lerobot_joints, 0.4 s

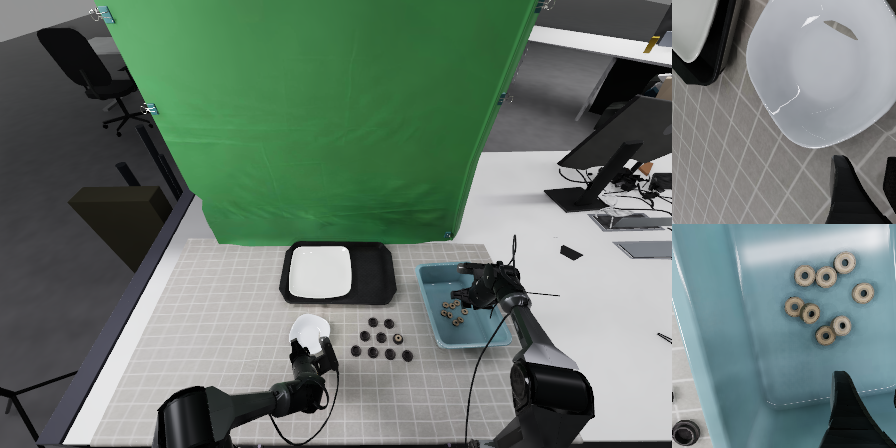R joints -11 96 -77 0 63 -3, 359 -359 144, 18 -4 -98, -12 -99 2, 29. L joints -64 89 -37 56 51 -37, 239 148 72, 61 22 -77, -69 -34 -64, 22. Camera -48 33 923, 69 1 -72, 0 -100 -2
{"right_j1.pos": -11.0, "right_j2.pos": 96.4, "right_j3.pos": -76.6, "right_j4.pos": 0.4, "right_j5.pos": 63.4, "right_j6.pos": -3.2, "right_grip.pos": 29, "left_j1.pos": -63.5, "left_j2.pos": 89.2, "left_j3.pos": -37.3, "left_j4.pos": 56.0, "left_j5.pos": 51.2, "left_j6.pos": -37.3, "left_grip.pos": 22}

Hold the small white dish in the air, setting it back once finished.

{"right_j1.pos": -12.8, "right_j2.pos": 103.1, "right_j3.pos": -82.3, "right_j4.pos": 1.1, "right_j5.pos": 66.8, "right_j6.pos": -4.0, "right_grip.pos": 28, "left_j1.pos": -68.6, "left_j2.pos": 95.2, "left_j3.pos": -40.1, "left_j4.pos": 61.2, "left_j5.pos": 54.6, "left_j6.pos": -40.9, "left_grip.pos": 22}
